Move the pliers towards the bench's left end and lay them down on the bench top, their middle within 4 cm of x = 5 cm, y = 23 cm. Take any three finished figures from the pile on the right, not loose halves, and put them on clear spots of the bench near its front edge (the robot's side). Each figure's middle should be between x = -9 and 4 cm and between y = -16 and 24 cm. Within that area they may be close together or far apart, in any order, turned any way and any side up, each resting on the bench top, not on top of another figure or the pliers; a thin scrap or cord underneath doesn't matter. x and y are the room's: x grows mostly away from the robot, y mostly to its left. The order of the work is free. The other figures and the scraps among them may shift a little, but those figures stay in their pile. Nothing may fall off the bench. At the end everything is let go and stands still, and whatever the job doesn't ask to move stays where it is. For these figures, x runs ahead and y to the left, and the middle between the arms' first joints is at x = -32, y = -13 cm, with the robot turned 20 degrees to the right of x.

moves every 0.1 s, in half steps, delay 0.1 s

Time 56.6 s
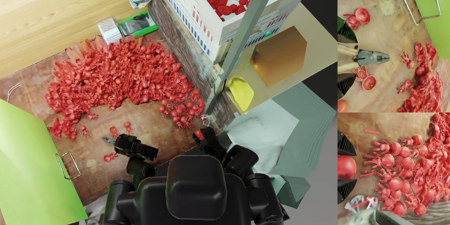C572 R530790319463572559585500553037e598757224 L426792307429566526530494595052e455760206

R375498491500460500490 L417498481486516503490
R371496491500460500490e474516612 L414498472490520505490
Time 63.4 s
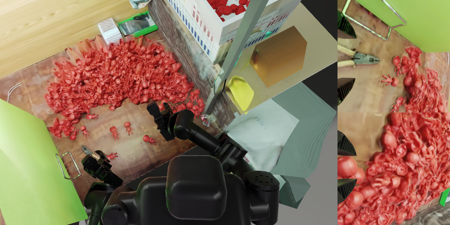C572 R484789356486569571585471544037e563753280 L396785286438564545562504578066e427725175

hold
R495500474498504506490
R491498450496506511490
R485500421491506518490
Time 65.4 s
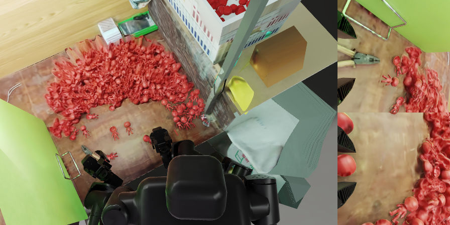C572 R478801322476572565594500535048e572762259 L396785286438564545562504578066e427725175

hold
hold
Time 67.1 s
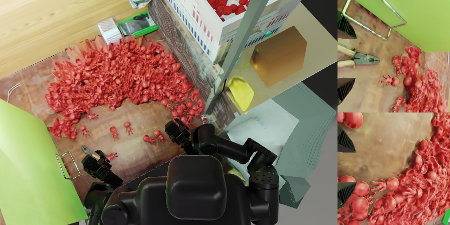C572 R499790333465569563573478564048e596751275 L396785286438564545562504578066e427725175

R545496523508482490500e547468512
R519496512503492497500
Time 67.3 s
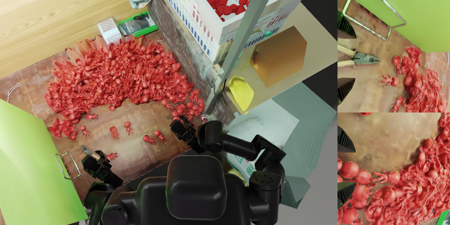C572 R505790336463569562565472570048e603746277 L396785286438564545562504578066e427725175

R507498505
R496498499
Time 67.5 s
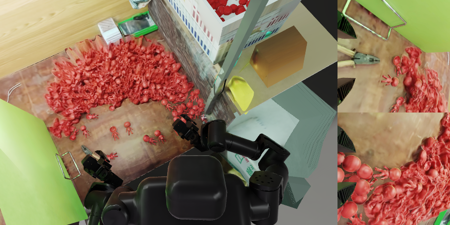C572 R507790337463569562565471570048e605745278 L396785286438564545562504578066e427725175

hold
hold
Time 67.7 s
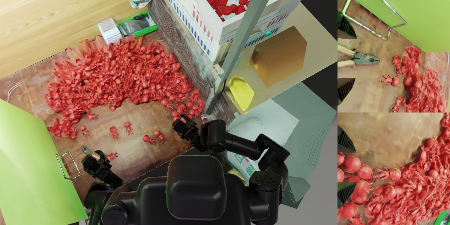C572 R506790337463569562565471570048e604745278 L396785286438564545562504578066e427725175

R495514507
R491532514
R489542513
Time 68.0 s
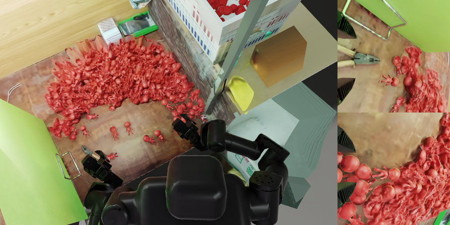C572 R506791338463568563565471570048e604745278 L396785286438564545562504578066e427725175

R489538513
R491532512
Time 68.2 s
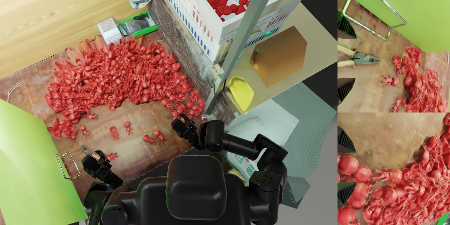C572 R505795340463569563565471570048e603746278 L396785286438564545562504578066e427725175

R493528512
R495522509
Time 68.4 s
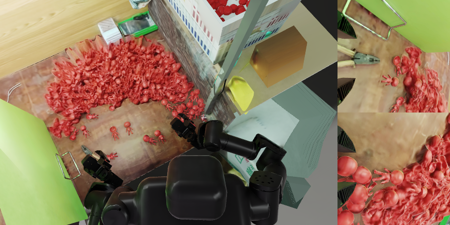C572 R504798341463569563565471570048e602746278 L396785286438564545562504578066e427725175

R496516505
R495508502500498500460
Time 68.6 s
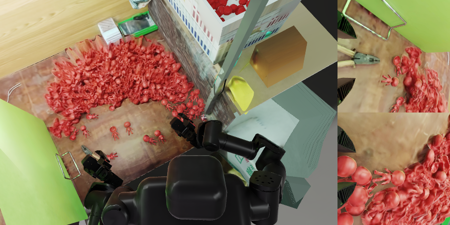C572 R504800342463569563565471570048e602746279 L396785286438564545562504578066e427725175

R497502501500498500460
R498500499500500500461
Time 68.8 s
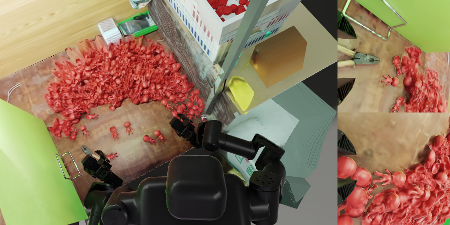C572 R503801342463569563565471570036e601746279 L396785286438564545562504578066e427725175

R501502498500500500465
R501502498500500500465
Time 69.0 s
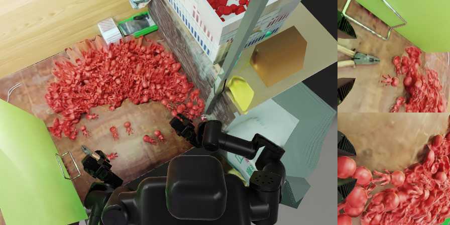C572 R503801342463569563565471570036e601746279 L396785286438564545562504578066e427725175

R499502497500500500465
R500480496
R498456493
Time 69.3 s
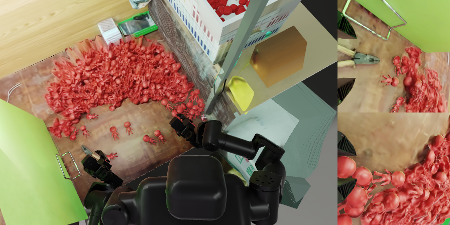C572 R503800341463569562565471571036e601746279 L396785286438564545562504578066e427725175

R494438498
R494434500e485508501
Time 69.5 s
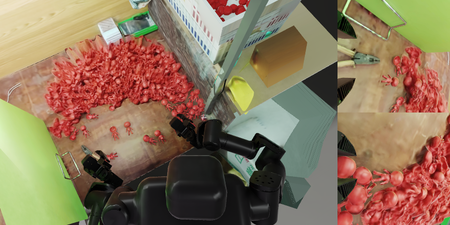C572 R503796341463569562565471571036e601746279 L396785286438564545562504578066e427725175

R495458502e488508498
R496484500
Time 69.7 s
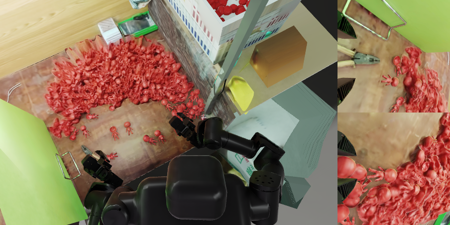C572 R503790341463569562565471571036e600746279 L396785286438564545562504578066e427725175

hold
hold
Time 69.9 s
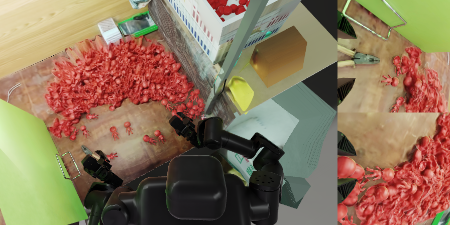C572 R503789341463569563565471570036e599747279 L396785286438564545562504578066e427725175

R483498478497500503490
R465498457493502506490
R439498425488502510490
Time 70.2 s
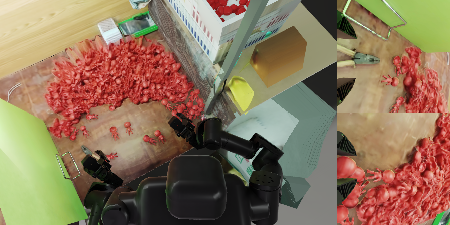C572 R501789338462569562565473570036e598748278 L396785286438564545562504578066e427725175

R426498408486502514490
R420496401485502516490
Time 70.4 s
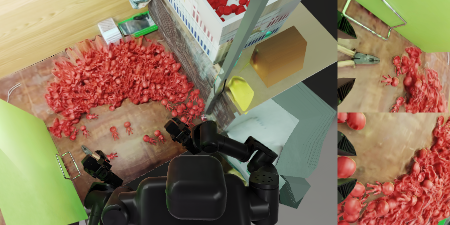C572 R494789330460570559567478571036e593752275 L396785286438564545562504578066e427725175

R424498402484504515490
R427498410484502515490
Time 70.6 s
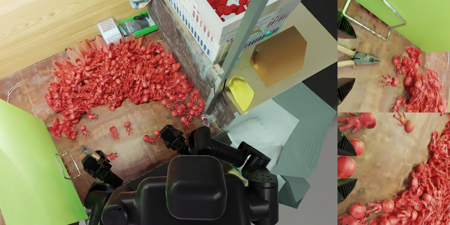C572 R486789320457571556569485571036e587756270 L396785286438564545562504578066e427725175

R433500417486502514490
R444506427489502511490
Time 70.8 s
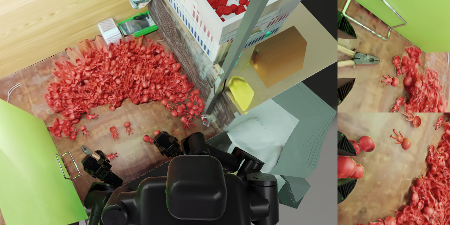C572 R479788312454571553570493571036e582759266 L396785286438564545562504578066e427725175

R449514431490502509490
R465530452494502504490
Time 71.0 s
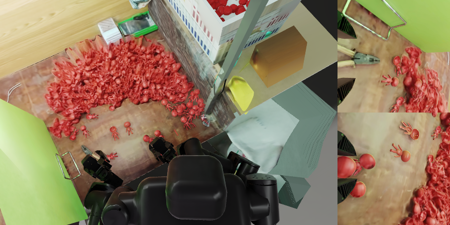C572 R474789305452571551571498570036e579761262 L396785286438564545562504578066e427725175

R473544464
R488546481
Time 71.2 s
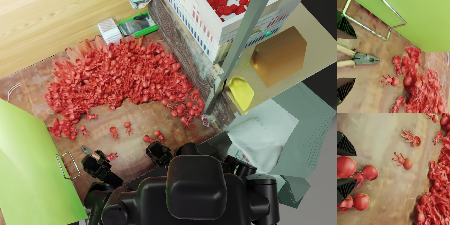C572 R470793300451571551572500570036e577762259 L396785286438564545562504578066e427725175

R494544487
R501534498
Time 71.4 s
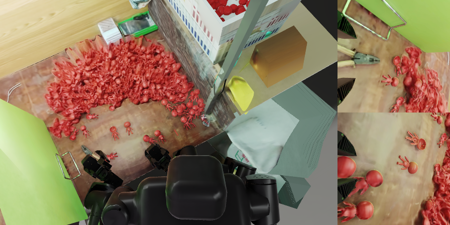C572 R469797299451571550572500570036e578762258 L396785286438564545562504578066e427725175

R501526498
R502514501500500500514e508496514
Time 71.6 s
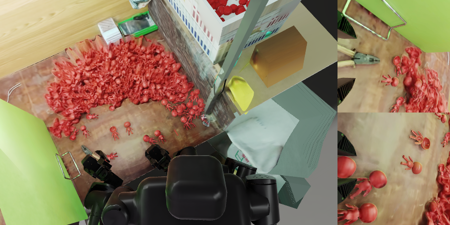C572 R469799299451572550572500570036e578762258 L396785286438564545562504578066e427725175

R502508501500500500513e506494517
R501502503501500498511
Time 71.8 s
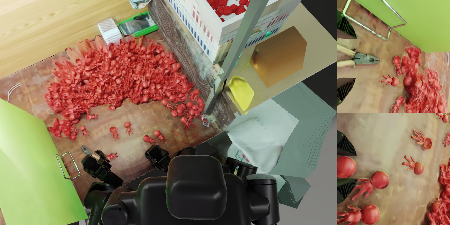C572 R469801299451572550572501570040e579762259 L396785286438564545562504578066e427725175

R500500500501500498505
hold
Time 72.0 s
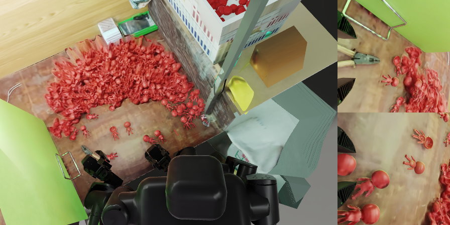C572 R469801299452572550572500570047e579762260 L396785286438564545562504578066e427725175

hold
hold
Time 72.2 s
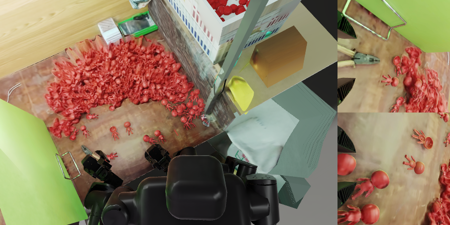C572 R469801299452572550572500570048e579762260 L396785286438564545562504578066e427725175

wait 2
R500478500
R500456500
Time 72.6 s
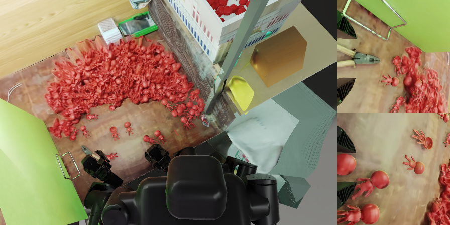C572 R469800298452572550571500570048e579762260 L396785286438564545562504578066e427725175

R502432501
R506424496
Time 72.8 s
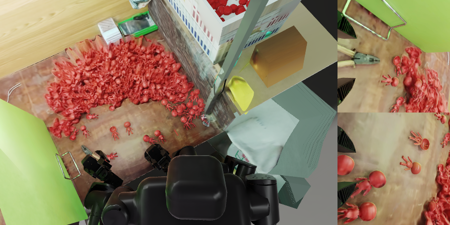C572 R470794298452572550571499570048e577762260 L396785286438564545562504578066e427725175

R507434494
R507450494
